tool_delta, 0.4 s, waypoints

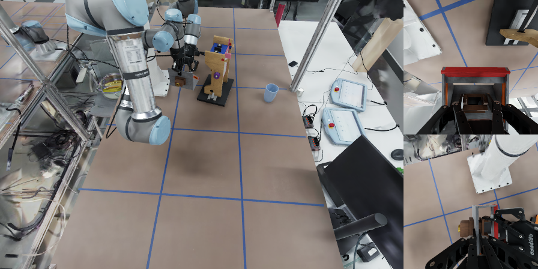R -119 742 942, 1 100 4, 32 -4 95, 8. L -102 792 976, -20 72 -67, 95 -1 -31, 60. Camera 1008, 0 82 58, 100 0 0

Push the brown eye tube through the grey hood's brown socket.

R500499500500500500492 L497500503500500500460
